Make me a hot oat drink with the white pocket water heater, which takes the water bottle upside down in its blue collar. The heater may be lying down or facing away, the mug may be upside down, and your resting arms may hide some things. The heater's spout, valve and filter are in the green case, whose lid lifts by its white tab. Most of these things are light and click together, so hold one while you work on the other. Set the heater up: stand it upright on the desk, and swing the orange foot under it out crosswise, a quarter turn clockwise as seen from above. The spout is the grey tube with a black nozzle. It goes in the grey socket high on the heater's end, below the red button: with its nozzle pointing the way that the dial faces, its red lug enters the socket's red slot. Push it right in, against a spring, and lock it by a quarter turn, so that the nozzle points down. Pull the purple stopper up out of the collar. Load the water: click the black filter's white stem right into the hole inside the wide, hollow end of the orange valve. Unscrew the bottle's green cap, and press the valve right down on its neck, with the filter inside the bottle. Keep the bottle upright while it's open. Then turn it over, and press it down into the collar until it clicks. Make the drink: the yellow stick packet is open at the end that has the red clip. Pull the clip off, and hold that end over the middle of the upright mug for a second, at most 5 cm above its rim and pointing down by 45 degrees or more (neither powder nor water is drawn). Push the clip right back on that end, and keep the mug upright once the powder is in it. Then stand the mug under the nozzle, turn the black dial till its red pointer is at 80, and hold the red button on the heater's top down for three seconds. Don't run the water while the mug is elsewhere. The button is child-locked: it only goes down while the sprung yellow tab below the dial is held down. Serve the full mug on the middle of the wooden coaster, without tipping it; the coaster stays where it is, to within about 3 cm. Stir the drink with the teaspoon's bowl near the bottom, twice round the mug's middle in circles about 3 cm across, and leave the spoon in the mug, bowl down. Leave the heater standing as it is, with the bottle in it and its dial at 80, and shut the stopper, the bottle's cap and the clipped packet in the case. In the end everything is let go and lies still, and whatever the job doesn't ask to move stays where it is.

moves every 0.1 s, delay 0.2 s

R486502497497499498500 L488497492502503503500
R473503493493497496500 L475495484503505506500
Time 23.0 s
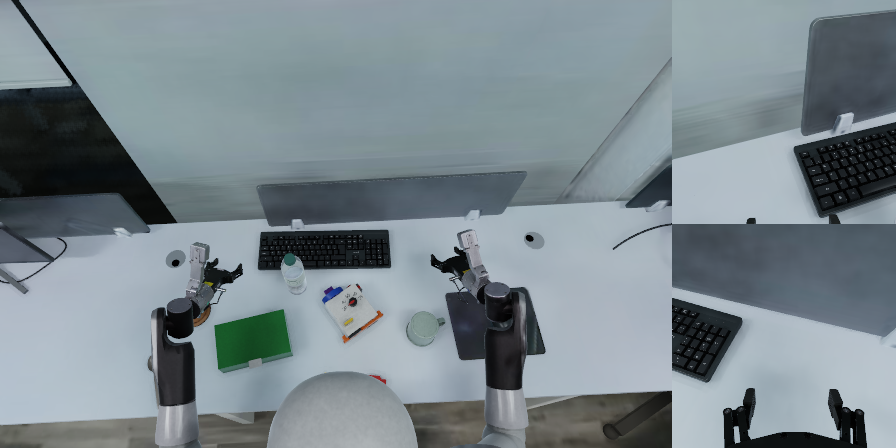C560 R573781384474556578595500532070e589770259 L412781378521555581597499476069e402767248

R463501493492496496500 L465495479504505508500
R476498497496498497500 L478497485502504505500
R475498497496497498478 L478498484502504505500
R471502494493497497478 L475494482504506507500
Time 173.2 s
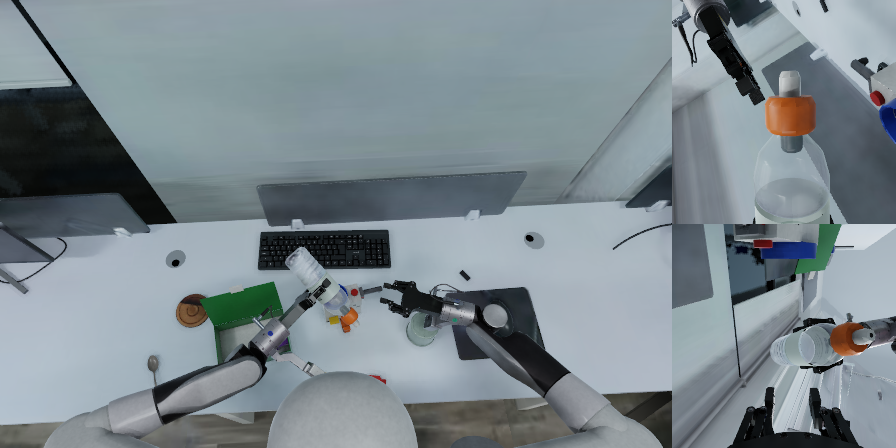C560 R522748341404500527473500404033e623722257 L487741347564502577455581536058e376725261

L505497507512494514490
L506497506512495514490e508507513
L507497506511495514490e509507513
L505498506510494513490
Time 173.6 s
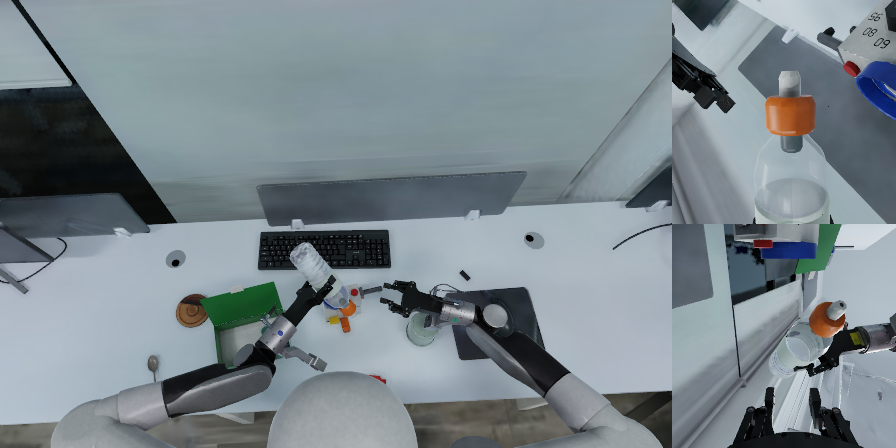C560 R522748341404500527473500404033e623722257 L489741350558502582435562544058e379726267

L505498505510494514490
L505497504510493515490
L505496503510493515490
L506496502509494515490
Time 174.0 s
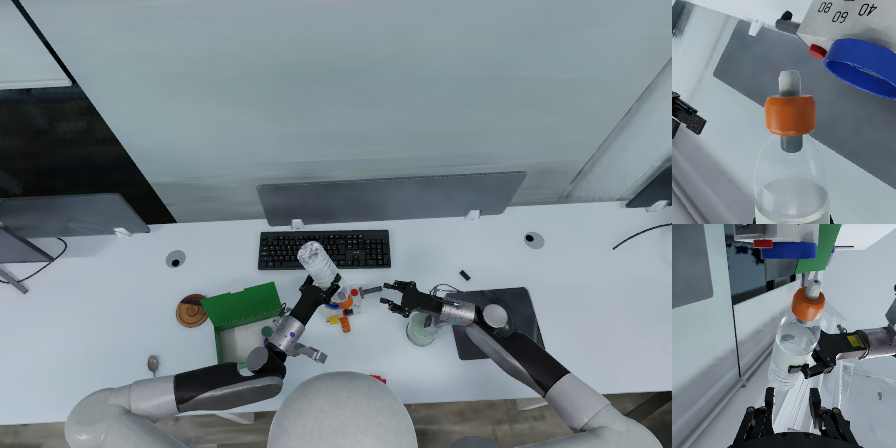C560 R522748341404500527473500404033e623722257 L490741352550502587421542544058e382727272

L505496501508493515490
L505494501508493515490
L507494500508494515490
L506498500508494513490
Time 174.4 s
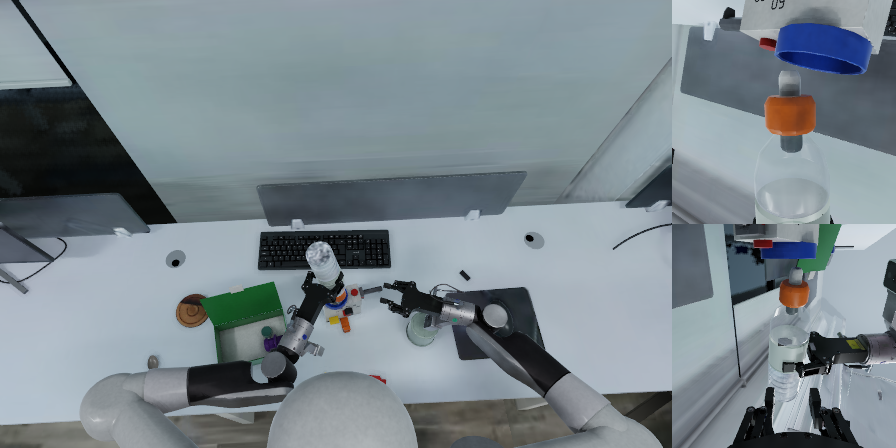C560 R522748341404500527473500404033e623722257 L491740353540502592409518539058e388728279

L504503500507495512490
L502504500503497507490
Le502507499
L500498500e500507497
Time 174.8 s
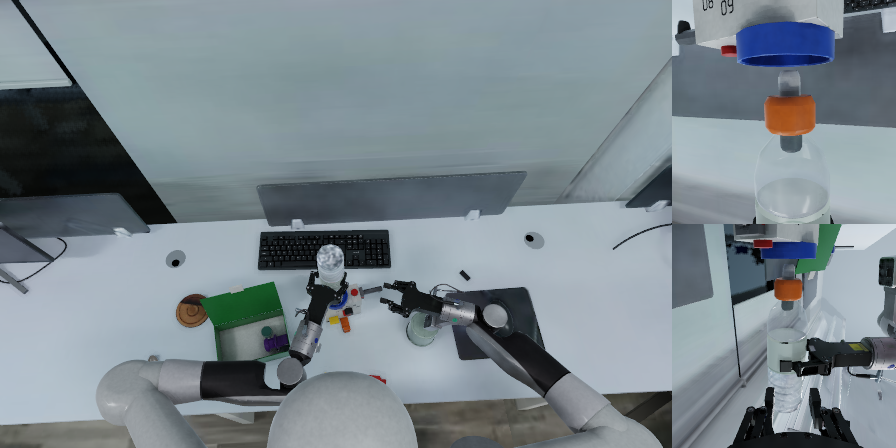C560 R522748341404500527473500404033e623722257 L492741353533500594406499533057e392729283

hold
hold
L499498501
L499498501
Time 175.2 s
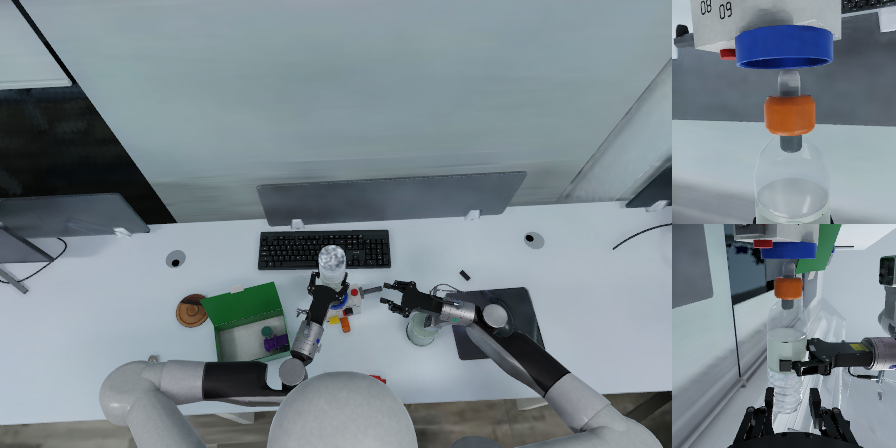C560 R522748341404500527473500404033e623722257 L493740353533500594406499533057e393730283

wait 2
L500503500
L501507499
L502508499
L502505499e501509497
L501502499e500508496
L500505500
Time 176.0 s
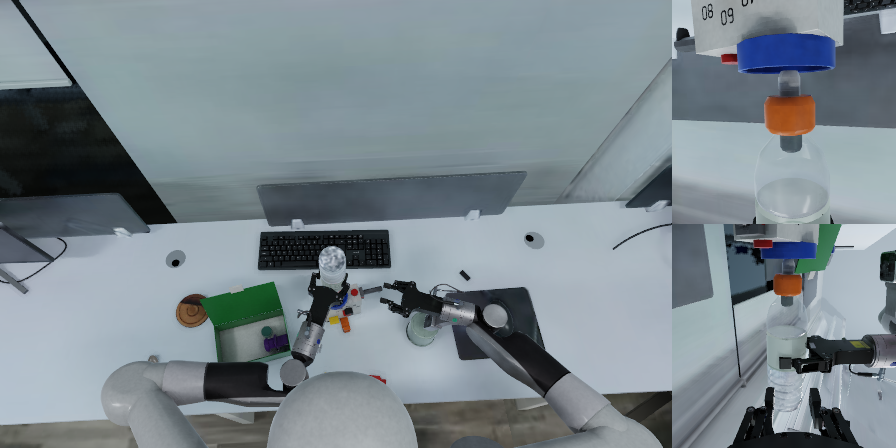C560 R522748341404500527473500404033e623722257 L493742353533500594406499533058e393732283

L499508500
L500511500
L500512499
L501511499e501514493
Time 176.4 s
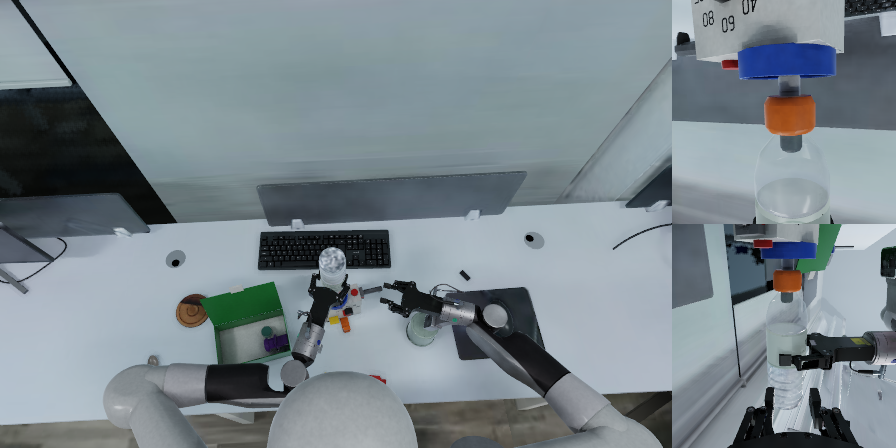C560 R522748341404500527473500404033e623722257 L493744353533500595405499533058e393734282

L501511499e501515491
L499512500
L500511500
L501510500
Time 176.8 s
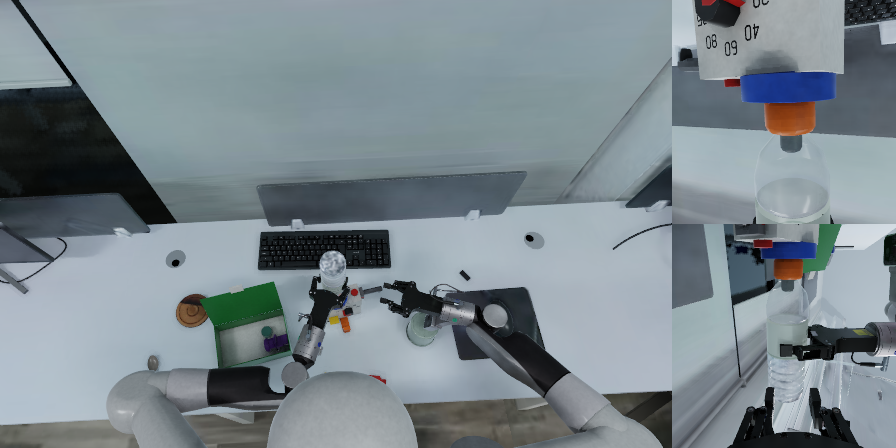C560 R522748341404500527473500404033e623722257 L493749353533500595405499533058e394738280

L501512499
L501512499e501510494
L501512499e502511493
L501511500
